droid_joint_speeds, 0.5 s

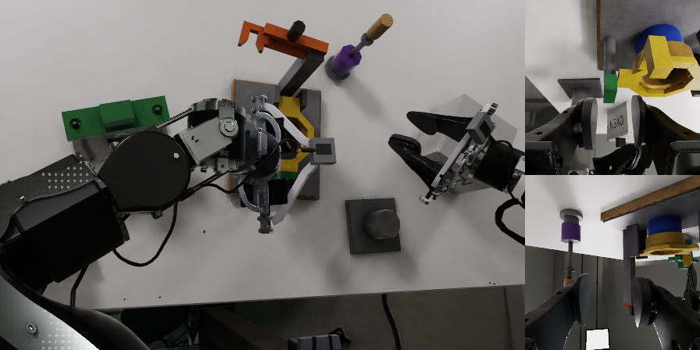R joints 12 54 -39 94 42 27 -8, 320 -159 139, 58 66 -48, -75 66 0, 45. L joints -46 -37 74 100 -48 -33 41, 257 12 121, 2 -64 -77, 100 2 1, 33. Camera 145 200 707, 17 -25 -95, -2 -97 25

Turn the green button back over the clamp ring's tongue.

[0.00, 0.00, 0.00, 0.00, 0.00, 0.00, 0.00, 0.46, 0.07, 0.07, 0.02, -0.09, 0.13, 0.01, -0.10, 0.69]
